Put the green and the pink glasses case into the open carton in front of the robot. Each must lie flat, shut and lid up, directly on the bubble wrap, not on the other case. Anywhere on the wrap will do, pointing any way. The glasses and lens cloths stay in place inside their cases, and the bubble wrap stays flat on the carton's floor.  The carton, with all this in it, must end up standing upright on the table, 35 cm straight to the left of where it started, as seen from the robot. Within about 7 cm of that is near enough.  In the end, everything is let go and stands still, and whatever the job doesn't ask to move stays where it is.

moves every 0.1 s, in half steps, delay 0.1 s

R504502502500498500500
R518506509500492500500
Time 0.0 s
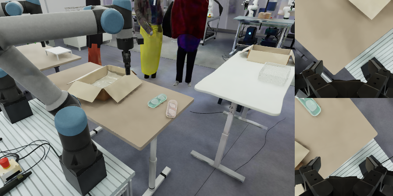C531 R474586458502600501515501401085 L315589587500600502516502401085

R538516518500482500500
R564528528500470500500
R589542541498456501500
R613556551498446501500
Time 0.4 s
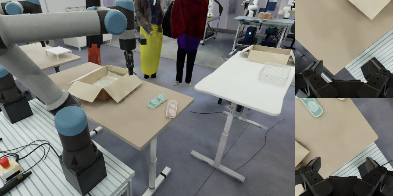C531 R479588461502600501524500403085 L315589587500600502516502401085

R633572560498436501500
R648590566498428501500
R658608568498420501500
R663626569498416501500
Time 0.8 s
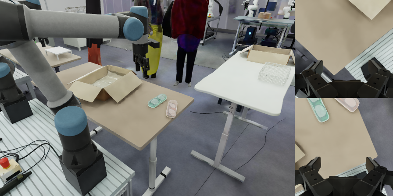C531 R495596468501600501549500413085 L315589587500600502516502401085

R664642566498412501500
R658654563498412501500
R649662557498414501500
R635664550498418501500
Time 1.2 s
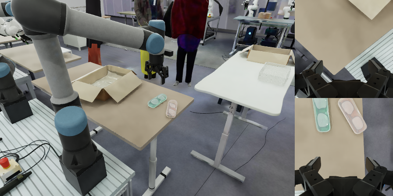C531 R514613476501600500577500436085 L315589587500600502516502401085

R622662543498422501500
R606654536498430501500
R587638528498440501500
R568616520498450501500
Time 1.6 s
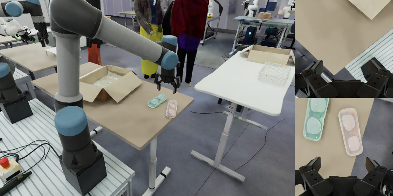C531 R529632482500600500593500464085 L315589587500600502516502401085

R548588512498464501500
R531558506500478500500
R517536502500488500500
R510520500500494500500
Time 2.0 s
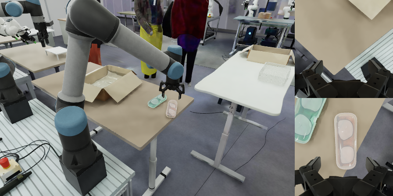C531 R534641484500600500597500477085 L315589587500600502516502401085

R504512499
R502508499
R500504497
hold
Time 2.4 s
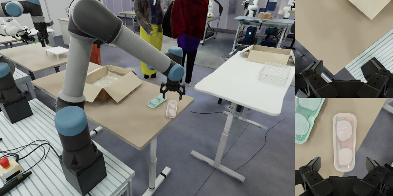C531 R535642484500600500598500479085 L315589587500600502516502401085

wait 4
R500512503
R501522507
R503534510
R503542513
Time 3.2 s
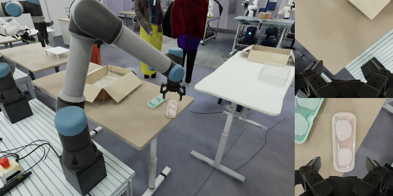C531 R535644484500600500598500478085 L315589587500600502516502401085

R503546513
R503548513
R503548513
R503548513
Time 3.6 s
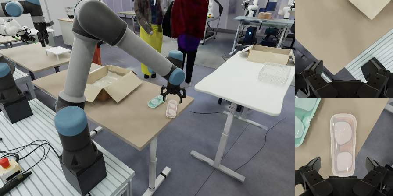C531 R536649485500600500598500478085 L315589587500600502516502401085

R502550512
R500550510
R500550510
R500552510
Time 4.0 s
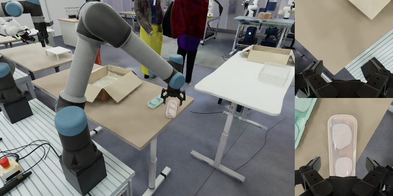C531 R537655486500600500598500478085 L315589587500600502516502401085

R500552510
R499542508
R498534507
R497528505
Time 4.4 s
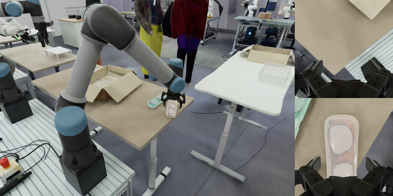C531 R537660487500600500598500478085 L315589587500600502516502401085

R495520504
R497514503
R497510503
R497508503
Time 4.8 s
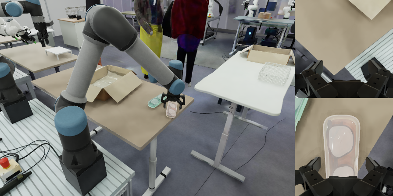C531 R537662487500600500598500478085 L315589587500600502516502401085

R497504503500500500460
R497502503500500500460
R497500503500500500460
hold
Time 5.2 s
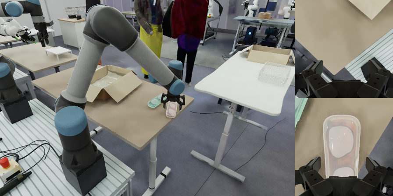C531 R537662487500600500598500478078 L315589587500600502516502401085

R498498501500500500467
R498496501500500500481
R497482500500500500487
R497470500500500500487
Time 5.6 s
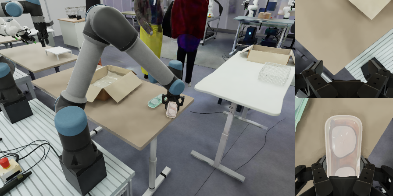C531 R537662487500600500598500478058 L315589587500600502516502401085

R497458500500500500487
R500450500
R501444502
R504442502
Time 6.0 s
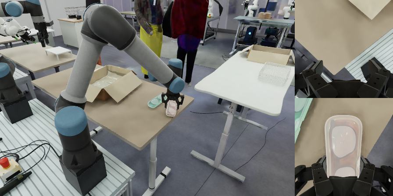C531 R536658487500600500598500478058 L315589587500600502516502401085

R504446502
R504444502
R504444502
R505442503
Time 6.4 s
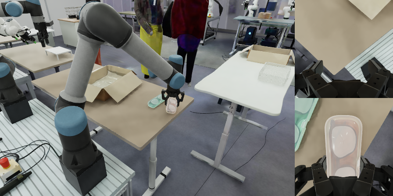C531 R536653487500600500598500478058 L315589587500600502516502401085

R505442503
R505440503
R504440502
R504444502
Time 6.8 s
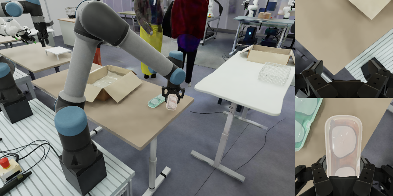C531 R536647487500600500598500478058 L315589587500600502516502401085

R504444502
R504444502
R504442502
R504440502
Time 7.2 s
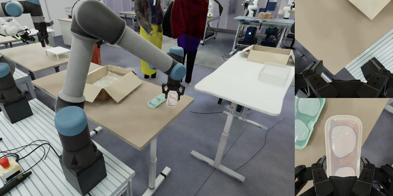C531 R536642487500600500598500478058 L315589587500600502516502401085

R504440502
R504440502
R504444502
R504456502
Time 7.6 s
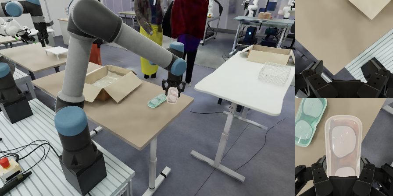C531 R536636487500600500598500478058 L315589587500600502516502401085

R504468502
R504478502
R504484502
R504488502
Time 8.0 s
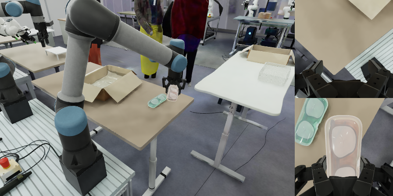C531 R536633487500600500598500478058 L315589587500600502516502401085

R503492500
R501496502
hold
hold
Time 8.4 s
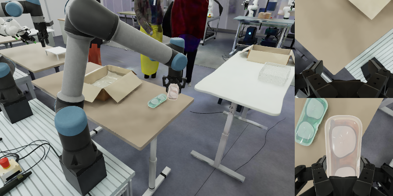C531 R537631487500600500598500478058 L315589587500600502516502401085

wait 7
R494502512498496501490
R482502548498484501490
R457498604498468501490
R426496670500450500490
R382492733500430500490
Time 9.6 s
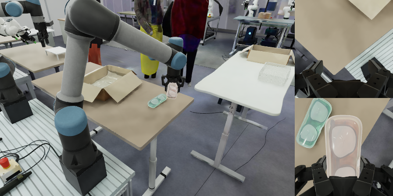C531 R533631495500600500599500486058 L315589587500600502516502401085

R397494698500442500490
R355494735500430500490
R386496674500446500490
R333496714500432500490
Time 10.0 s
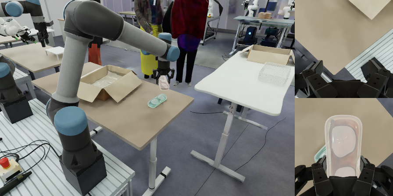C531 R519631522500600500599500513058 L315589587500600502516502401085

R366498662500448500490
R306500702500432500490
R344500654498448501490
R281502687498432501490
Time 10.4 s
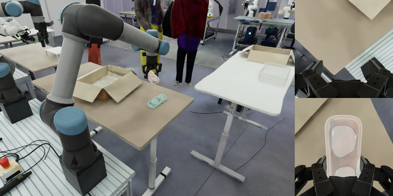C531 R500631544500600500593500538058 L315589587500600502516502401085

R327500642498446501490
R265502664500434500490
R316502622500448500490
R260504636500438500490
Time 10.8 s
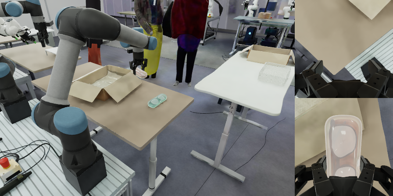C531 R476631563500600500580500559058 L315589587500600502516502401085

R314504601500452500490
R272506606500444500490
R255508597500442500490
R301506575500454500490
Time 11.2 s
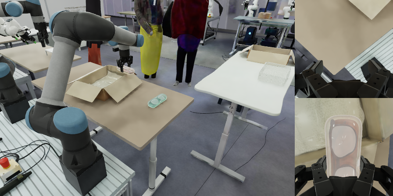C531 R451631576500600500565500576058 L315589587500600502516502401085

R308506562500456500490
R350506544500466500490
R396504530500476500490
R434502517498486501490
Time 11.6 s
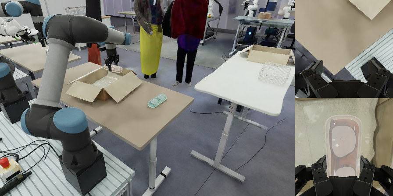C531 R429632583500600500551500586058 L315589587500600502516502401085

R466502509498492501490
R484500505
R493500503
hold
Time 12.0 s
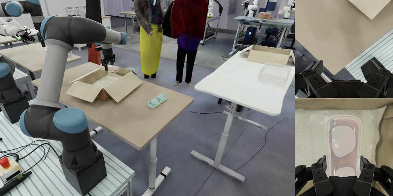C531 R425632584500600500548500587058 L315589587500600502516502401085

hold
hold
hold
hold
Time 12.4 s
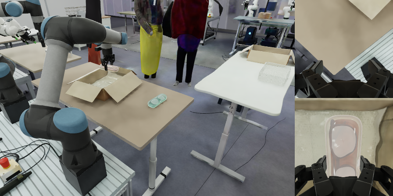C531 R424632585500600499548501588058 L315589587500600502516502401085

R502512499
R502524499
R502536499
R502546499
R500550497
R500548497
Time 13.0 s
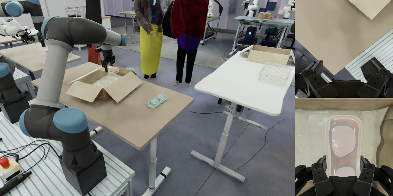C531 R424636585500600500548500588058 L315589587500600502516502401085

R500550497
R500550497
R500552497
R500552497
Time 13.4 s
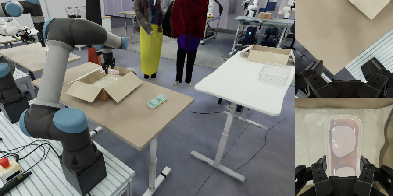C531 R424642585500600500548500588058 L315589587500600502516502401085

R500554497
R502550496
R502550496
R502550496
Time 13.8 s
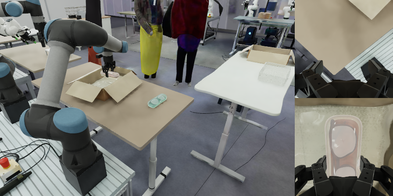C531 R424647585500600500548500588058 L315589587500600502516502401085

R500552497
R500554497
R500554497
R502550496
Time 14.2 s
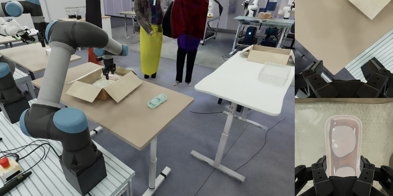C531 R424653585500600500548500588058 L315589587500600502516502401085

R502542496
R502534496
R502526496
R500518497
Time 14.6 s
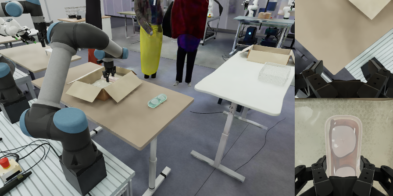C531 R424657585500600500548500588058 L315589587500600502516502401085

R500512497
R500508497
R502506496
R502506496
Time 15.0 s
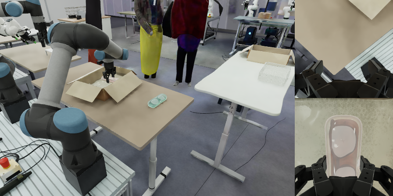C531 R424658585500600500548500588058 L315589587500600502516502401085

R502506496500500500527
R500504497500500500527
R502502499500500500527
R502500499500500500527
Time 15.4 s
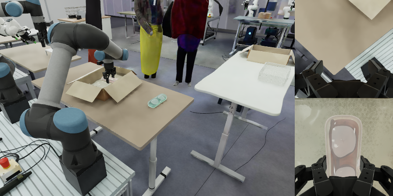C531 R424659584500600500548500588059 L315589587500600502516502401085

R502498499500500500526
R501498502500500500511
hold
hold
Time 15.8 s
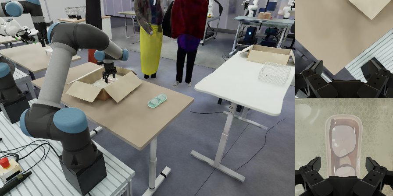C531 R425659585500600500548500588085 L315589587500600502516502401085

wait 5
R500488500
R499476498
R499466498
R500456500
R500448500
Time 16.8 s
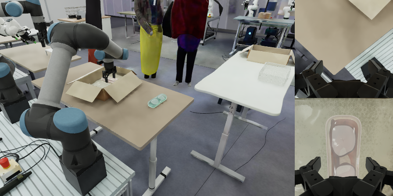C531 R425657584500600499548501588085 L315589587500600502516502401085

R500446500
R500444500
R500442500
R501442502
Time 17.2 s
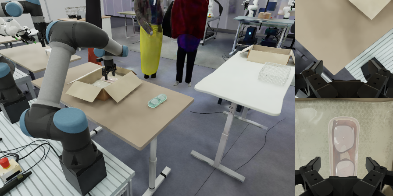C531 R425652584500600499548501588085 L315589587500600502516502401085

R501440502
R501440502
R501442502
R500442500
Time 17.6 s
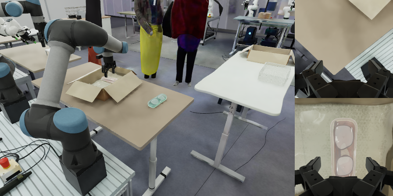C531 R425645584500600499548501588085 L315589587500600502516502401085

R500442500
R500442500
R500442500
R498442501
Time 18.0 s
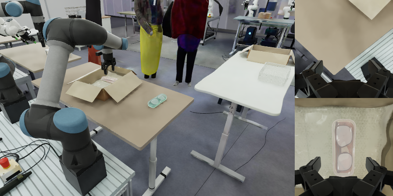C531 R425640584500600499548501588085 L315589587500600502516502401085

R498442501
R498454501
R500464500
R500476500
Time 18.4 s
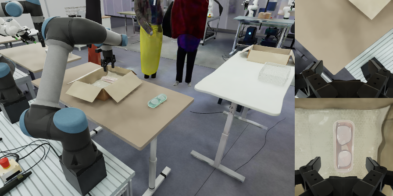C531 R425634584500600499548501588085 L315589587500600502516502401085

R500484500
R500488500
R500490500
R500490500
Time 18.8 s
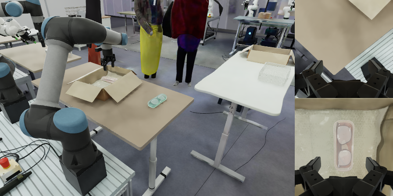C531 R425633584500600499548501588085 L315589587500600502516502401085

R500494500
hold
hold
hold
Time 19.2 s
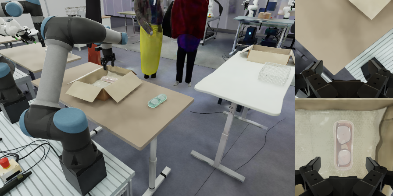C531 R425632584500600500548500588085 L315589587500600502516502401085

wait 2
R510504497500506500500
R543506486500518500500
R592510467500538500500
R647514443500560500500
R703520414500584500500
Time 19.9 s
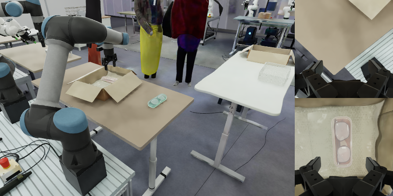C531 R431633582500600500556500583085 L315589587500600502516502401085

R745524380500606500500
R700520398500588500500
R715524371500602500500
R725528342500612500500
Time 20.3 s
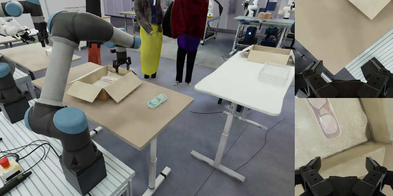C531 R458635570500600500583500555085 L315589587500600502516502401085

R678524367500592500500
R690528337500604500500
R691530313500614500500
R650524346500592500500
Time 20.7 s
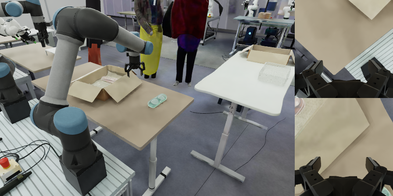C531 R482638553500600500599500515085 L315589587500600502516502401085

R650528323500602500500
R640530310500604500500
R631532299498608501500
R615530302498604501500
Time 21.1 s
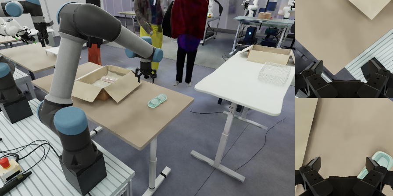C531 R500641531500600500596500472085 L315589587500600502516502401085

R593528325498592501500
R564522366500570500500
R539514412500546500500
R520510448500526500500
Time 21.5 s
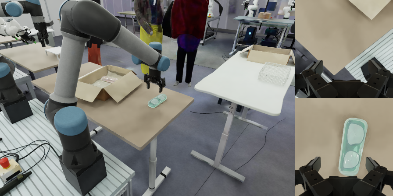C531 R511644512500600500580500440085 L315589587500600502516502401085

R509506472500514500500
R504504486500506500500
R502502493
R500502497
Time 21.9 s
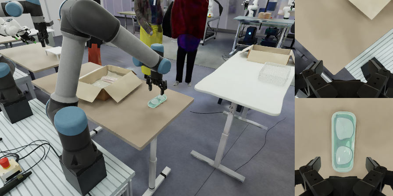C531 R512644508500600500577500436085 L315589587500600502516502401085

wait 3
R503512503
R505522509
R507534512
R508542514
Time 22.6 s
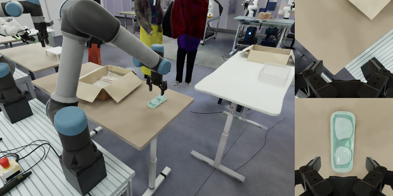C531 R513646509500600500577500436085 L315589587500600502516502401085

R511546517
R510540515500502500500
R508542517
R507544515
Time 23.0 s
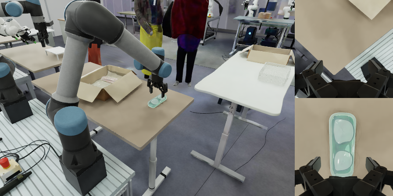C531 R514651510500600500576500435085 L315589587500600502516502401085

R507546515
R506548513
R506550513
R506550513
